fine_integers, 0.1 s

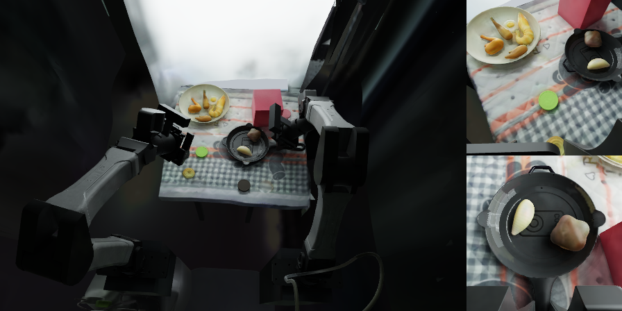R 417 -183 19, 4 58 -81, 100 -6 1, 16. L 323 150 104, 60 -35 -71, -50 -87 0, 57. Camera -102 -26 849, 49 1 -87, 5 -100 2
41666,-18309,1874,-19262,-18217,-6324,1605,32315,15004,10426,26434,-7087,10793,5675

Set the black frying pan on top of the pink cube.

41698,-18163,4319,-18637,-18713,-6061,0,32325,15018,10419,26442,-7086,10798,5695
